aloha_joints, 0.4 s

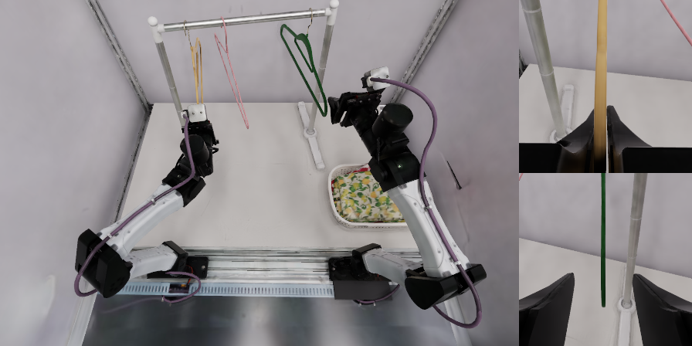R joints 20 63 76 -10 1 0, 356 -186 442, 95 31 4, 31 -95 -1, 50. L joints -34 65 51 18 -41 2, 370 202 328, 99 14 3, 14 -99 1, 5. Camera -166 12 960, 49 2 -87, 1 -100 -2
[-0.587, 1.142, 0.882, 0.317, -0.722, 0.039, 0.05, 0.343, 1.105, 1.328, -0.178, 0.025, 0.006, 0.58]

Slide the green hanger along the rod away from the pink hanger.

[-0.587, 1.142, 0.882, 0.317, -0.722, 0.039, 0.00, 0.355, 1.110, 1.324, -0.217, 0.038, 0.004, 0.58]
